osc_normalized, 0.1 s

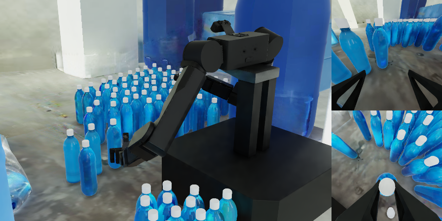R 472 -97 302, 59 35 -73, 51 -86 0, 30. L 360 342 167, 87 -44 -22, -45 -89 -1, 99. Camera -976 1230 954, 71 -61 -34, -65 -76 0

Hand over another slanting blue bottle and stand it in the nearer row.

[-0.005, 0.072, 0.001, -0.007, -0.001, 0.068, 1.00, 0.026, -0.088, 0.012, -0.010, 0.000, -0.053, -1.00]
